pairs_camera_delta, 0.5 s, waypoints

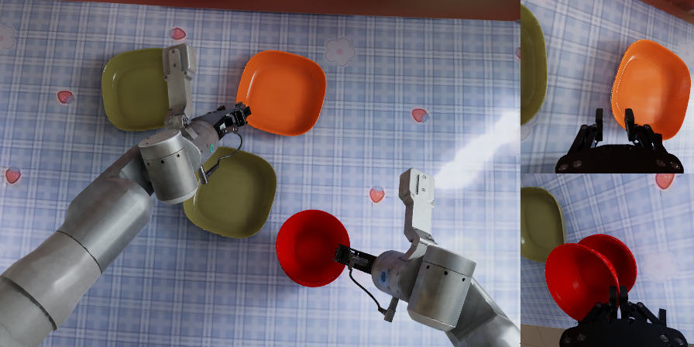R 130 124 1061, -30 -3 95, 89 36 29, 3. L -49 -102 1167, 28 -37 89, 92 -17 -36, 25. Camera 1178, 0 -22 -98

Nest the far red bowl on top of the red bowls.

R: position x=+1 y=+5 z=+22 rotation rx=+0.2 ry=-0.1 rz=+0.0 grip=-3 | L: position x=+3 y=-1 z=+6 rotation rx=-0.1 ry=+0.1 rz=-0.1 grip=-1
